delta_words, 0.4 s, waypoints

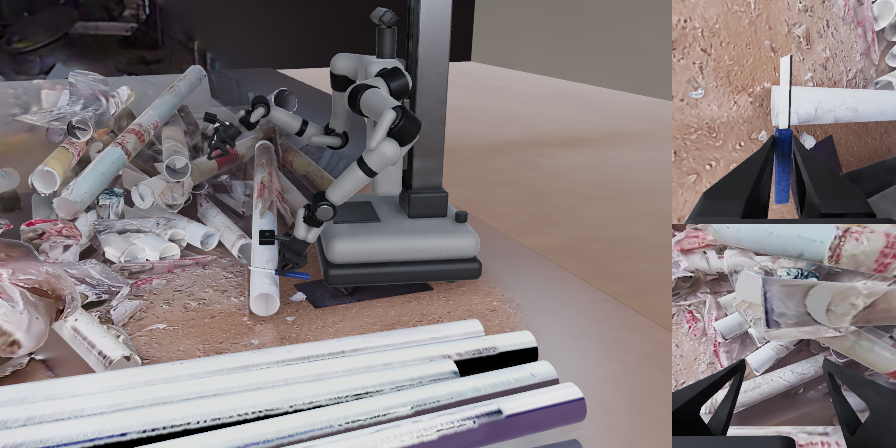R -439 552 2253, -75 66 4, -13 -21 97, 89. L -152 744 1672, -49 83 27, -8 -35 93, 19. Base. Camera 901, 0 34 94, 100 0 0

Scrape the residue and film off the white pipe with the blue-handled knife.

R right 0 L left 47 up 8 away 46 tipnear 3 cw 1 tipright 2 close 19 B500500500
